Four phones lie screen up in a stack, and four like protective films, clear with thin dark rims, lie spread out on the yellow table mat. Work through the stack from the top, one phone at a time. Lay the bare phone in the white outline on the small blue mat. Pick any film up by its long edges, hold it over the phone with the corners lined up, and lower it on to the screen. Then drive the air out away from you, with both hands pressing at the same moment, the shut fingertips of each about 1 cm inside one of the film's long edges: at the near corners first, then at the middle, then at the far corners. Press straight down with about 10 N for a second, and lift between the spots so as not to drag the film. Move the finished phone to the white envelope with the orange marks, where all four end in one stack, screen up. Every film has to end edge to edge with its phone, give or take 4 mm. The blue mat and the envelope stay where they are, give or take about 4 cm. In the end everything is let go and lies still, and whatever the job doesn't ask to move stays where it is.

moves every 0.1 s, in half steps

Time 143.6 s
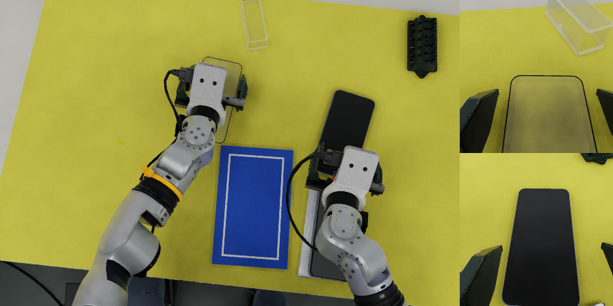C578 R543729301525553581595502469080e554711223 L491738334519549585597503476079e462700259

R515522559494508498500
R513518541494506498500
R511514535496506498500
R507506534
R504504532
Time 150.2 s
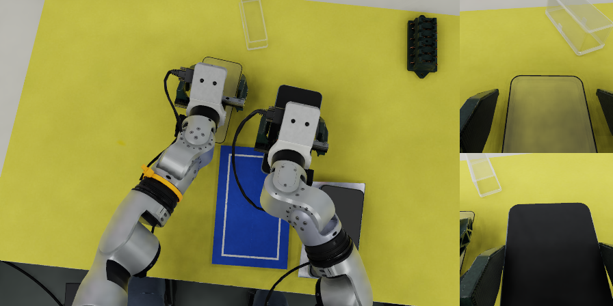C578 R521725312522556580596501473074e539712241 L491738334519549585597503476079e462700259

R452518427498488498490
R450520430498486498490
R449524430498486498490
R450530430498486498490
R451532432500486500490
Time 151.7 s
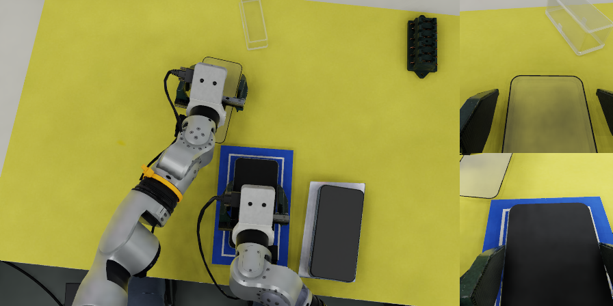C578 R506736286511556582599500487074e536722220 L491738334519549585597503476079e462700259

R493516490
R491516491
R491514489496498500514
R491514489496498500508
R491514489496498498506
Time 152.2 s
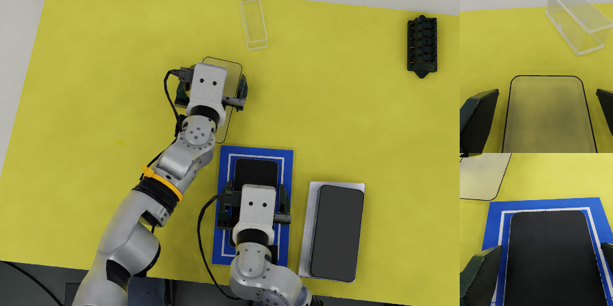C578 R506736286511555583599501486079e536722220 L491738334519549585597503476079e462700259

R491516487494496498500
R495512490
R496508494
R496488496
R498470496
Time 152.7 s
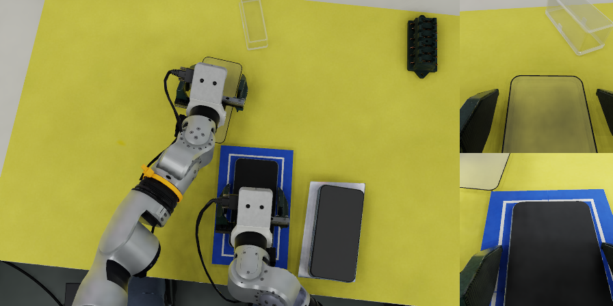C578 R505737285511557581599499487080e537722219 L491738334519549585597503476079e462700259

R511462489500484500500
R529468482498470500500
R538476475498460500460e577472478
R532474473496458502460e578462474
R532472473498458502460
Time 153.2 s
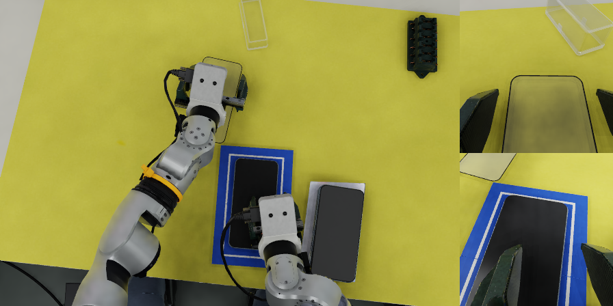C578 R512732279493560580599497511041e548716216 L491738334519549585597503476079e462700259

R534472475496458502460
R534474475496458504466
R536474477498460504484
R537474479500460504500
R541472485504462500500
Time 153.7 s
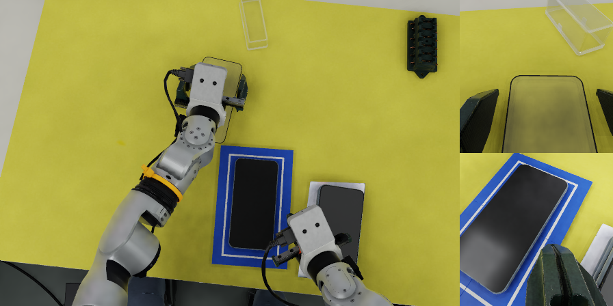C578 R519730270466565568590501543000e563701207 L491738334519549585597503476079e462700259

R543474491506464500500
R542480495506470500500e520438472
R538480499508476497500e513450483
R525482506508486497500
R521484508508488497500
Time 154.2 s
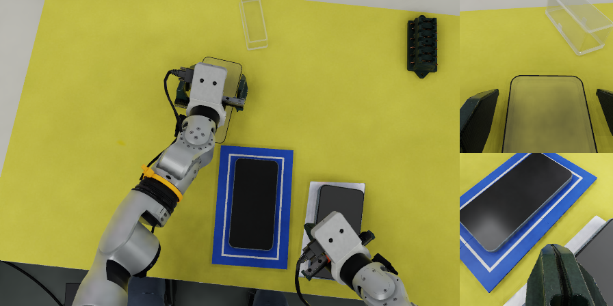C578 R525728266452564560580503560000e567690201 L491738334519549585597503476079e462700259

R522488504504488498500
R526492500504488496500
R526490502504490498500
R524490502504490496500
R526490502504490496500
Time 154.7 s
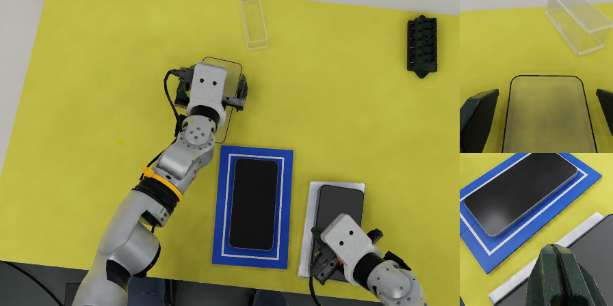C578 R528728264447565554573503568000e567688200 L491738334519549585597503476079e462700259

R520490504504494496500
R517490509506498498500
R511490511
R511492511
R511492509
